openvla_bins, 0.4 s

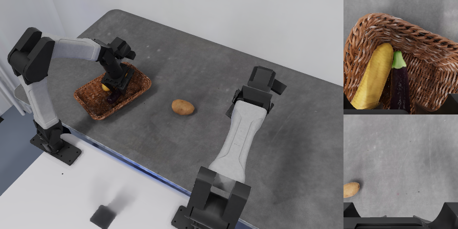R 215 26 837, 23 8 97, 79 56 -24, 47. L -229 -97 1134, 12 33 94, 91 34 -24, 57. Camera 895, 0 -59 -81

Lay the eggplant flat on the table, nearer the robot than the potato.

128 128 128 128 128 128 162 128 128 128 128 128 128 0
